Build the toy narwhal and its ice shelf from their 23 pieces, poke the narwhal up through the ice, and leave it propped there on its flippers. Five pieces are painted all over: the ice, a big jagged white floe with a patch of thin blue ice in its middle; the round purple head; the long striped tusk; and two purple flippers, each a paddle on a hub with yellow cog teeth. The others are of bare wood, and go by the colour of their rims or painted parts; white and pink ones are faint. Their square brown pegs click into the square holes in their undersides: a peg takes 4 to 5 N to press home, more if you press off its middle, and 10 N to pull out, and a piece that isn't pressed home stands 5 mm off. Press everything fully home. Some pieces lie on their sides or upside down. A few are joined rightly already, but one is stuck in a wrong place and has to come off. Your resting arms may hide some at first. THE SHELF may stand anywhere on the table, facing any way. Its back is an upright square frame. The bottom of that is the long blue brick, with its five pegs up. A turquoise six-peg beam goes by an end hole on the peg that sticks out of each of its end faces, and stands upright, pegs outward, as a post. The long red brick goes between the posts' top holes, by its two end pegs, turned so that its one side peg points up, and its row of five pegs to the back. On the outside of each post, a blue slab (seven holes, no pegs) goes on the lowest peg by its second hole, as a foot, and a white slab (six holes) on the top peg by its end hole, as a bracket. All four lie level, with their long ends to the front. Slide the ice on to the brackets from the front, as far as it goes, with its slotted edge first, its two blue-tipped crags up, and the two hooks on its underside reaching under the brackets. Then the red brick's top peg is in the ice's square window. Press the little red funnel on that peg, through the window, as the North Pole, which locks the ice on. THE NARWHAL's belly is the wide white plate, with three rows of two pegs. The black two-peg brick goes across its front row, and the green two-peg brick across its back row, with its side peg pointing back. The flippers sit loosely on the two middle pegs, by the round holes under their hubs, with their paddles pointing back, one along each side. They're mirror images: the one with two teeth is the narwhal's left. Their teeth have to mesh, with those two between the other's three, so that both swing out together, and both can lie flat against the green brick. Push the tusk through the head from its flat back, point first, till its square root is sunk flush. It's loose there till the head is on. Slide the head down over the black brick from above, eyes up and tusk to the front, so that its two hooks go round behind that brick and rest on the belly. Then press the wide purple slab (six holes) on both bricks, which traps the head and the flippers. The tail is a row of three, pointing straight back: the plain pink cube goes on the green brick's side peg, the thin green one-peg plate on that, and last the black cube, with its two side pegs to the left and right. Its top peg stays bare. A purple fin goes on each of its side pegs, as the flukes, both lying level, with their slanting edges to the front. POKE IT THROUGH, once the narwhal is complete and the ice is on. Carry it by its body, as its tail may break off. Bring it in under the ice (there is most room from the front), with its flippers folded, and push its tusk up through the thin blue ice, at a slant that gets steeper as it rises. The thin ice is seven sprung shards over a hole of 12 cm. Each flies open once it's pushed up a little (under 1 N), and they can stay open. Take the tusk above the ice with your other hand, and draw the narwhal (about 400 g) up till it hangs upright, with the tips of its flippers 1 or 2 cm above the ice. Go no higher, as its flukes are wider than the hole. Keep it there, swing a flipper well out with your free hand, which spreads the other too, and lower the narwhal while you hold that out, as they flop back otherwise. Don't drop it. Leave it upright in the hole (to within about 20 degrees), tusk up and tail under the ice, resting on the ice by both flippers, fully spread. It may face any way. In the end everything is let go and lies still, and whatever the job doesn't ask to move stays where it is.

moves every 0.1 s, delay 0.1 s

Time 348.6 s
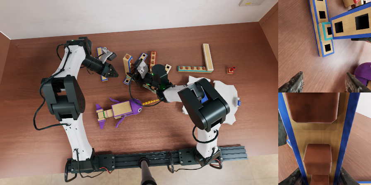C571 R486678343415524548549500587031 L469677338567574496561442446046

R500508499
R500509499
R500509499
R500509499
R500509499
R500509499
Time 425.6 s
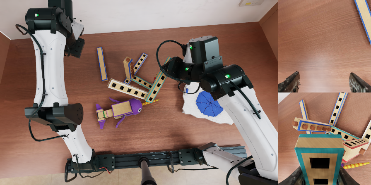C571 R525632321449573546580560492031 L431636346471592528595532494054

R508471498507498503490 L509569534503462467505
R508470498507498503490 L521576532500473473500
R508469498508498503490 L533581530498483479500
R508474497507498503490 L532579523497491488500
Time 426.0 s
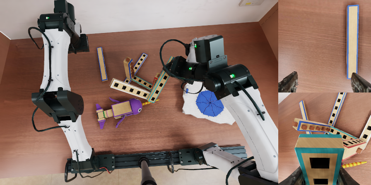C571 R527630321449573546579560492031 L432655358485595528596508525058

R508476496506498502490 L530574516495495494500
R507478496505499502490 L526561508495497497500
R506478497506499502490 L521553506496498498500
R505477498506499503490 L515542502496499498500
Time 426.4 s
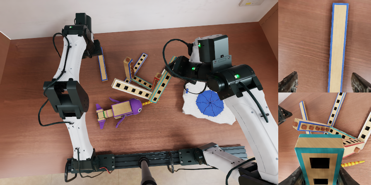C571 R529629320449573546580560493031 L441673364488595528596504528058

R505478497506498503490 L510534500496499498500
R503491499502500501490 L508526499496501498500
R501505500499501500490 L507521499496503497500
R500506501498501499490 L507519499496504497500
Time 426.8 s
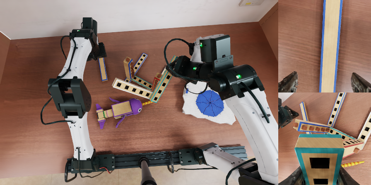C571 R529629320449572546579560493031 L444677364488596527596504529058

R500508501 L507519499497504496500
R500505501 L506518499497504497500
R500503500 L506517499497504497500
L505515499497504497500
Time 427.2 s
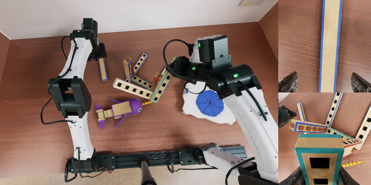C571 R530631321451574546580559491031 L444678364488596527596504528058

L505515499497504497500
L506515499497504497500
L505515499497503497500
L505515499497503497500
L505515499497503497500
L505515499497503497500
L505515499497503497500
